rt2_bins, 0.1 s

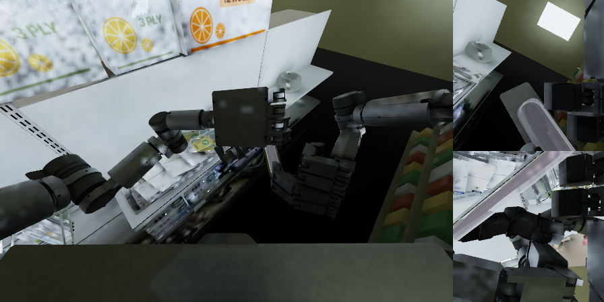R 232 -129 346, 45 81 -38, 28 -53 -80, 26, tips -109 -50 143, -110 -79 141, -85 -94 139, -51 -80 42, -35 -101 42. L 367 -113 376, 70 -39 -60, 19 -70 69, 22, tips -108 60 139, -115 94 135, -78 95 135, -47 84 41, -28 103 41. Base. Camera 36 -1 688, 63 0 -77, 0 -100 0

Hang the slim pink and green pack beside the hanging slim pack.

0 128 128 128 128 128 128 229 128 128 128 128 128 128 129 129 127 128 128 128 128 128 128 128 128 128 128 128 128 228 128 128 128 128 128 128 128 128 128 128 128 128 128 128 128 128 128 128
